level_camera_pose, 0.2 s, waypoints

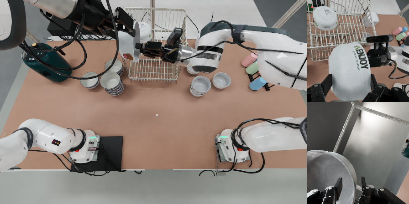R -73 396 401, -97 -23 3, -20 89 41, 39. L -101 292 353, 44 82 37, 89 -36 -28, 73. Camera 936, -1 93 36, 100 2 0
R482599350403477503480589541039 L475573338544582537589464472073

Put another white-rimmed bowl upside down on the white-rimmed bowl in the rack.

R482600350402479503482590541040 L474572339544581537589465470034
